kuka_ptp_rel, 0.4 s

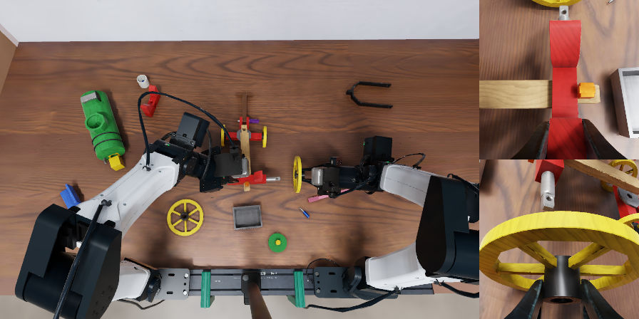R joints -9 100 36 -17 -61 -106, 271 -148 62, 22 85 -48, 92 -2 39, 22. L joints -20 92 50 -30 37 61, 257 45 98, 2 -64 -77, -100 -3 1, 20. Camera 56 27 794, 34 0 -94, 0 -100 0

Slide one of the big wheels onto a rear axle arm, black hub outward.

R: PTP_REL {A1 -0.10, A2 0.05, A3 0.07, A4 -0.21, A5 0.02, A6 -0.17}
R: GRIP(6.1)
L: GRIP(4.5)
